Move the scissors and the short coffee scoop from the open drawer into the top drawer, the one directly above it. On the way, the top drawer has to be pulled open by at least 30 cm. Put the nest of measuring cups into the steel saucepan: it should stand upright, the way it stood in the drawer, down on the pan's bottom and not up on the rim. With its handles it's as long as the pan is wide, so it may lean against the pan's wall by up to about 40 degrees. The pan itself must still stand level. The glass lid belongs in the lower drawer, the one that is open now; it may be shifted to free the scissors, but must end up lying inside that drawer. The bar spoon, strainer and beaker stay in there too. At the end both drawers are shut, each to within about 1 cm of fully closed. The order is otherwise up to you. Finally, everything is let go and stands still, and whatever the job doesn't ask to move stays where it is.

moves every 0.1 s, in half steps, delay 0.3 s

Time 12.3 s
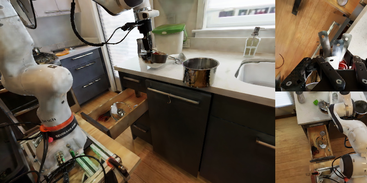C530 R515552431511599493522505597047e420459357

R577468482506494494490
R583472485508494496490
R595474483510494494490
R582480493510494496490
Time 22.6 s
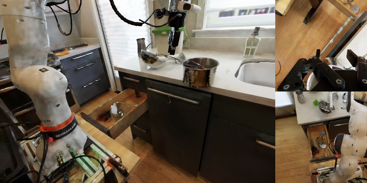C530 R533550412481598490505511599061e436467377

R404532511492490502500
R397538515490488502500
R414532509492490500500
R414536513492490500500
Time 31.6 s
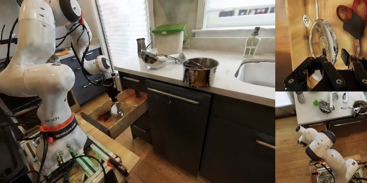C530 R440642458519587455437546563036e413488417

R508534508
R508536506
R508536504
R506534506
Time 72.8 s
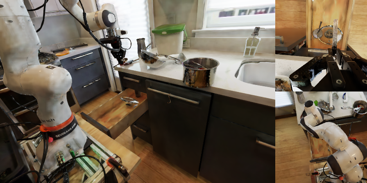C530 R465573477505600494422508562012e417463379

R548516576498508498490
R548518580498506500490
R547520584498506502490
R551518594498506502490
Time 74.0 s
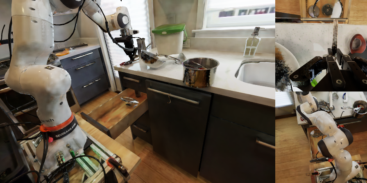C530 R483579504506600498425506565012e428477402

R505528526
R503524522
R501524520
R501526518
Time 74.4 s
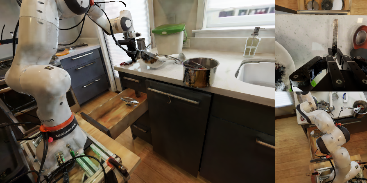C530 R485584507506600497425507566012e430482406

R501522518
R501524520
R501524522
R501520522
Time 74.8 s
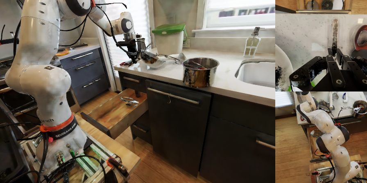C530 R485587506505600496425507566012e430483407

R501516520
R501512520
R501510520
R501510520
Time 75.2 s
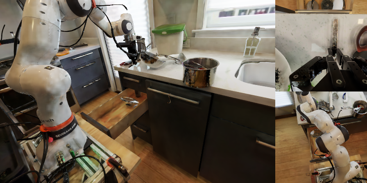C530 R485588507505600496425507565012e431484408

R501510520
R501508518
R502508514
R502504508
hold
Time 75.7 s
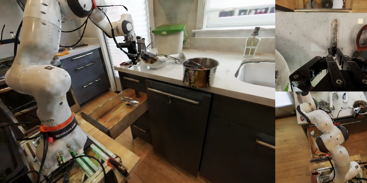C530 R485589508506600496425507565012e431485409

hold
hold
R498498496
R498498496
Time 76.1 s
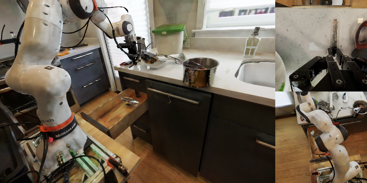C530 R485590510506600497424507565012e431486410

R498498496
R498498496
R498498496
R498498496
R498498496
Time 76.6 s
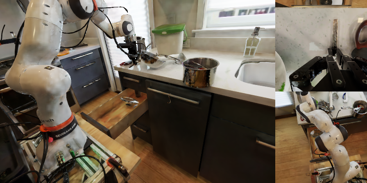C530 R485590510506600497425507566012e431486410

R498498496498500500520
R498498496498500500520
R498498496498500500519
R498498498498500500510
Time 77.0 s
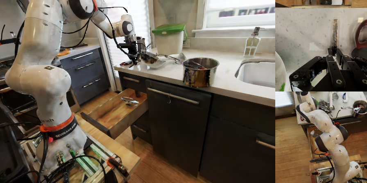C530 R485590510506600496425507566012e431486410

hold
hold
hold
hold
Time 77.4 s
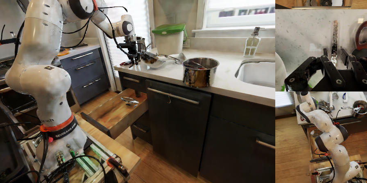C530 R485590509505600495425507566032e431486410

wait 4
R500472502
R496442502
R482428489496490492500
R469426477494482484500
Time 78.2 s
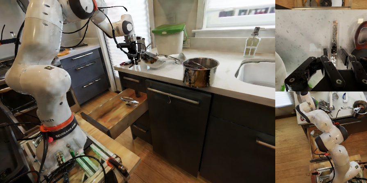C530 R485589509505600495425507566032e431485409

R453448459489472476500
R440474442485466472500
R432494428481464469500
R432502422481462467500
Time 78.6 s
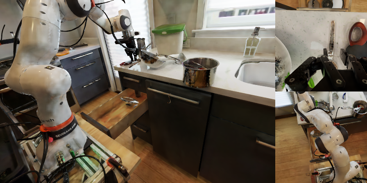C530 R481579509514599493420515559032e427481407

R436504422483460467500
R438502424485460468500
R440504426487460468500
R442508430487460468500
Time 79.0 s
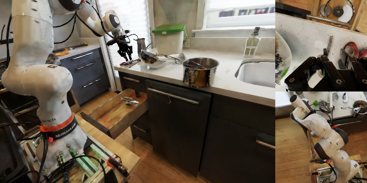C530 R472578502530594486416533543032e420476403

R446516436487458470500
R448524442487458470500
R452536450487458472500
R455544457487458472500
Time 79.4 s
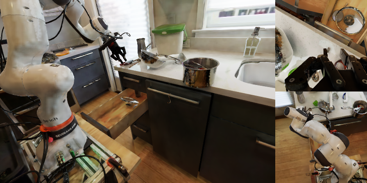C530 R464578494549586484417552523032e414471398

R457556465487456474500
R461564469487456474500
R463574475487454476500
R463584481487454476500
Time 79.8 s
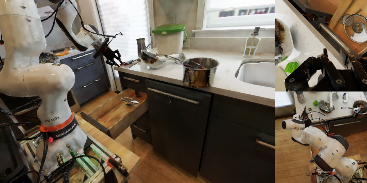C530 R458583489568572490427568500032e409470396

R470590487485454476500
R478590489485456478500
R486574492488468486500
R500564494488472490500
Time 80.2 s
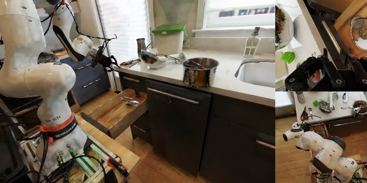C530 R454592487580560502442579480032e406472399

R510552496490474492500
R516544496490476492500
R514544492490478494500
R506538490492484498500
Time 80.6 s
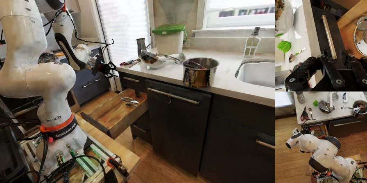C530 R454598488585552509452583470032e404474403

R504536488492486500500
R504534490492488500500
R508532490492488500500
R510534488492488500500
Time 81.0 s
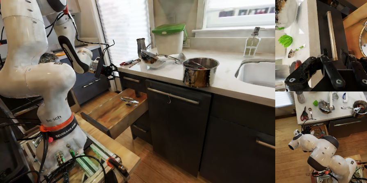C530 R457601489587547514460585465032e404476405

R508534488492488500500
R504532486494490502500
R498528484494492504500
R494526484496494506500
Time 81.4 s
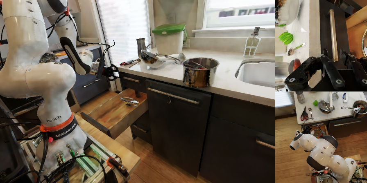C530 R459602490588544518465585461032e404477407

R494524484496496508500
R495522482496496508500
R496518484496498506500
R498512488
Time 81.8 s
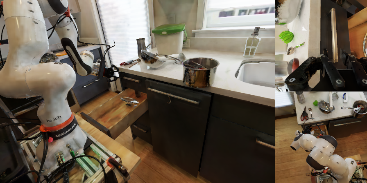C530 R459603490588544519466585460032e404478407

R498504494
hold
hold
R500496500
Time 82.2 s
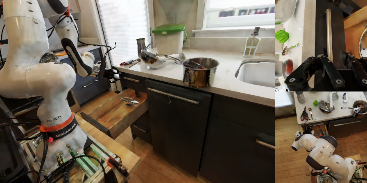C530 R459606487587547519464584458032e404478407

R500496500
R500496500
R500496500
hold
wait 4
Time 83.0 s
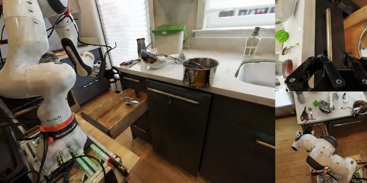C530 R459605488586547519464584459032e404478407

R518508501
R534514503
R536514505
R540522507
R536528509
R534530511
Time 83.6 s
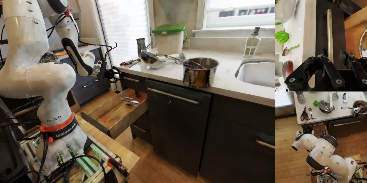C530 R462605487587546519464584459032e405478407

R524528515
R521526517
R519524521
R521524523
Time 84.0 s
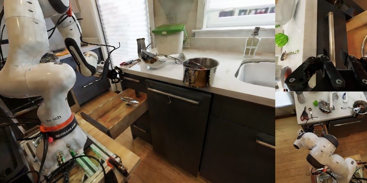C530 R466607486587547518464583458032e406478408

R519524523
R519524523
R521526523
R519524521
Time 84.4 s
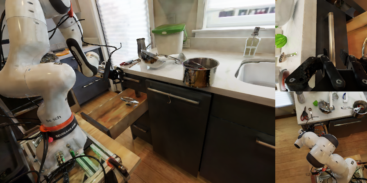C530 R468608487587547518464583458032e407479409

R515522520
R511520518
R507518518
R507516518
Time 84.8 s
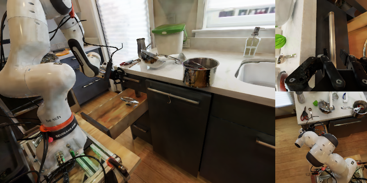C530 R469609487587547518464583458032e407480409

R507516518
R508516516
R506512512
R502508508
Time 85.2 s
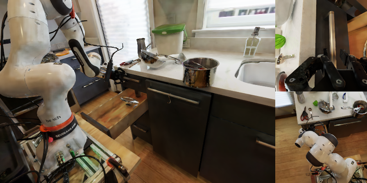C530 R470610488586547519464583458032e408481410

R498502504
R496498500
R496496498
R498496498
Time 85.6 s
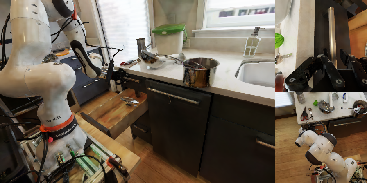C530 R471612490587546519464584459032e408482412

R498496496
R500494496
R500494496
R500494496
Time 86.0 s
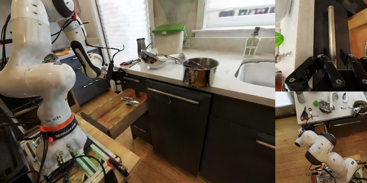C530 R471612490586547519464584459032e408483412

R500494496
R498494496
R498496496500498500469
R498496496500500500469
R500498494500500500473
R500500494500500500483
R498500494500500500485
R498500494500500500485
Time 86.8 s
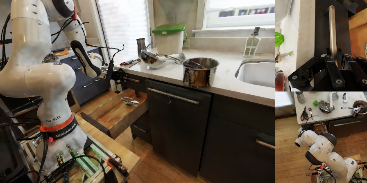C530 R471611490586546519464584459015e408482412

R498500494500500500485
R498500494
R500500494
R500500494
R502500496
R483500473496500502490
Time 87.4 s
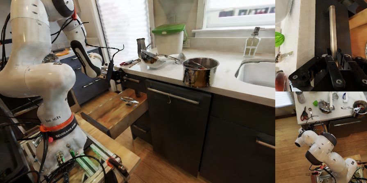C530 R470611490586547520464584459015e408482412

R463502453494500504490
R463500453494500504490
R450500436494502504490
R442500428492502504490
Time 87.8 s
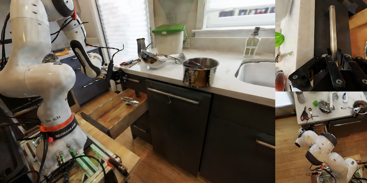C530 R469611489586547520464583458015e408481411

R436500422492504504490
R431500414490504506490
R429500410490504506490
R429500412490504506490
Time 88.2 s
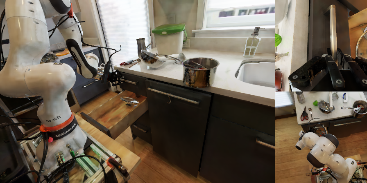C530 R461611480584550520462581456015e406477406

R429500412490504506490
R429500412490504506490
R433500414490504506490
R433500414490504506490
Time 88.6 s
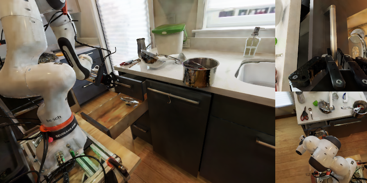C530 R451611469583553518460578453015e404473400

R431500414490504506490
R433500416490504506490
R433500414490504506490
R433500414490504506490
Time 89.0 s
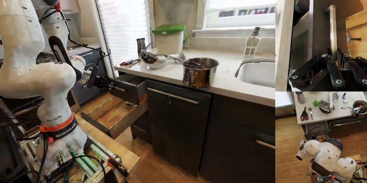C530 R442611458581556516457575450015e402469394

R433500416490504506490
R435500416490504506490
R438498420490504506490
R446498428490504504490
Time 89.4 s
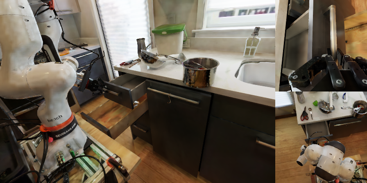C530 R433611448579559514455573448015e401466389

R454498439490504504490
R469498455492504502490
R477498463492504502490
R481498469492506500490
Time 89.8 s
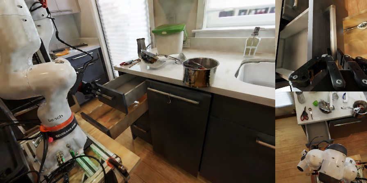C530 R425611438578562513453570446015e399464384

R483498471492506500490
R483498471492506500490
R483498471492504500490
R483498471492504500490
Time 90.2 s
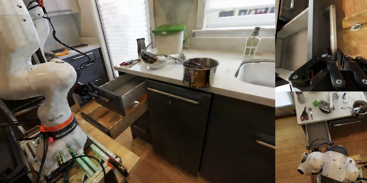C530 R421611435577563512453569445015e398463382

R485498472492504500490
R485498474492504500490
R491498480492504500490
R494498484492504500490
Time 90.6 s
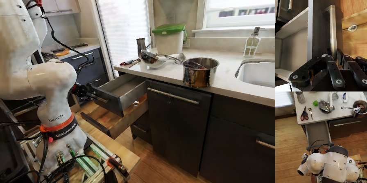C530 R420611432577563512452568445015e398463381

R496498486494504500490
R498498488494504500490
R498498488494504500490
R498498488494504500490
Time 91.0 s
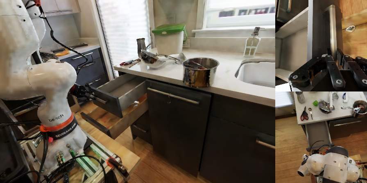C530 R419611431576563512452568445015e397463380

R500498492494504498490
R504498494
R506498498
R508498500
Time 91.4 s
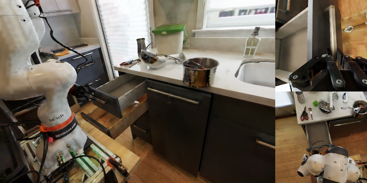C530 R417612430576564510451567444015e397463380

R508498502
R510498502
R510498502
R510498502
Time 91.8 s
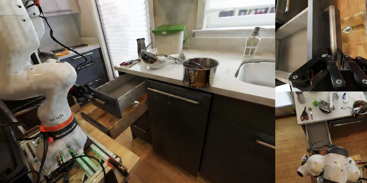C530 R417612430576564509450566444015e397463379

R510498502
R510498502
R510498502498500496514
R510498502498500496511
R510498502498500496511
R500500512
R493500520
R493500520
